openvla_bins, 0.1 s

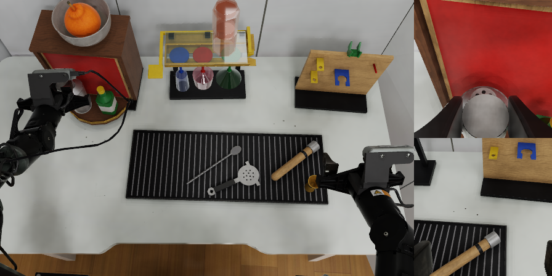R 292 42 790, -4 -52 85, 100 -3 3, 80. L -360 -129 939, -5 -61 79, 100 -5 2, 31. Camera 1001, 0 -39 -92

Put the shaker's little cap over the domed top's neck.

128 128 128 128 128 128 204 128 126 129 128 128 128 63
